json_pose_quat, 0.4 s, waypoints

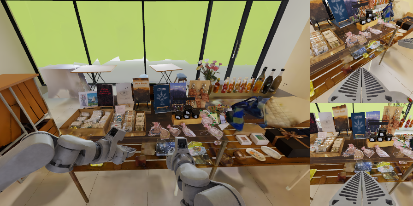R 483 -74 147, 82 0 -58, -1 -100 -1, 0. L 476 131 148, 58 -41 -71, -57 -82 0, 0. Base. Camera 49 24 674, 87 0 -50, 0 -100 0
{"right": {"position": [0.483, -0.074, 0.147], "rotation": [0.001, -0.887, 0.003, -0.461], "gripper": 0.000}, "left": {"position": [0.476, 0.131, 0.148], "rotation": [0.116, 0.881, -0.278, 0.365], "gripper": 0.000}, "base": [0.000, 0.000, 0.000]}

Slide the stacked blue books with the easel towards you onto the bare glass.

{"left": {"rotation": [0.115, 0.881, -0.278, 0.365]}, "base": [0.020, 0.001, 0.000]}
